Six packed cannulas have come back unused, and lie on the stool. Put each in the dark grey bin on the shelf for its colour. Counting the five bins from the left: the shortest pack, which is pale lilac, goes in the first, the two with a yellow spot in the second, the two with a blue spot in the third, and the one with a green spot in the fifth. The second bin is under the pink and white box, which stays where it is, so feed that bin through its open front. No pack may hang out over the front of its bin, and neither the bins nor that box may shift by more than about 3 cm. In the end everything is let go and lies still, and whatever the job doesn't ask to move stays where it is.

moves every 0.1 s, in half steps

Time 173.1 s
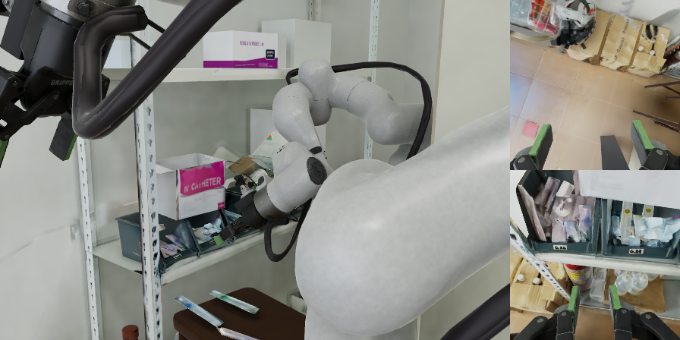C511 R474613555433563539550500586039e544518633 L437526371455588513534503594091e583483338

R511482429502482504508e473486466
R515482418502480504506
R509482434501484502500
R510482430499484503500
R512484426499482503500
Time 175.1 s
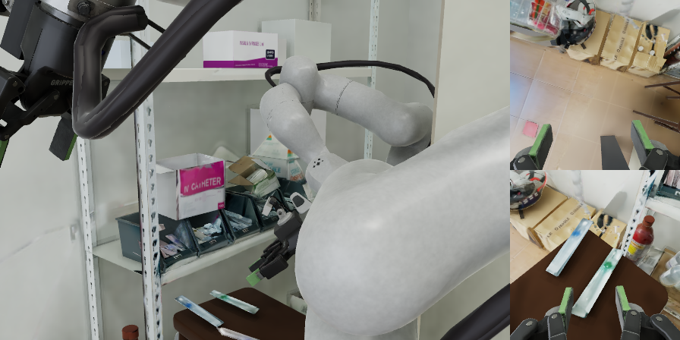C511 R494615501424565504506500600054e526517604 L437526371455588513534503594091e583483338

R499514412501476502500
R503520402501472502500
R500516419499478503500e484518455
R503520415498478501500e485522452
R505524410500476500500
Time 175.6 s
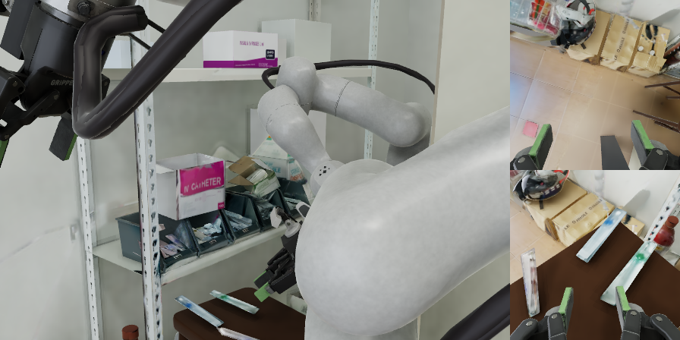C511 R498618489425566495493500600054e524518595 L437526371455588513534503594091e583483338

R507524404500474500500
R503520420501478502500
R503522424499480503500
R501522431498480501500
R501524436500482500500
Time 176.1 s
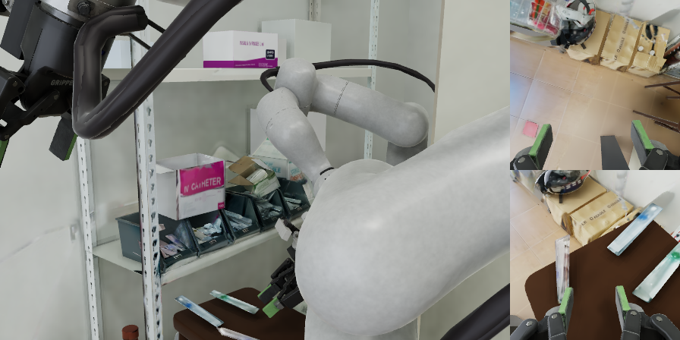C511 R501621477425565486482500598054e522519587 L437526371455588513534503594091e583483338

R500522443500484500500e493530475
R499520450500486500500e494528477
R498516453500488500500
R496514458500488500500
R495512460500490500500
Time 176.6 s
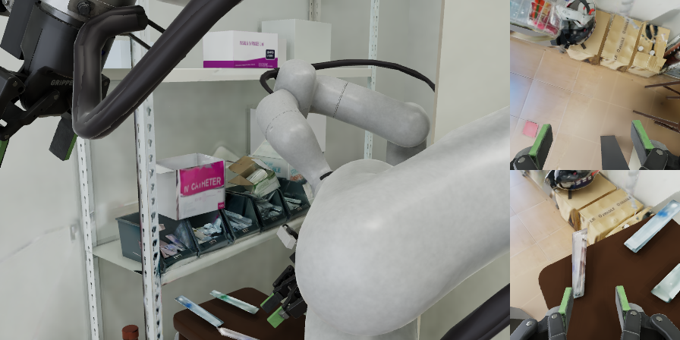C511 R503623472427566483477500597054e522520583 L437526371455588513534503594091e583483338

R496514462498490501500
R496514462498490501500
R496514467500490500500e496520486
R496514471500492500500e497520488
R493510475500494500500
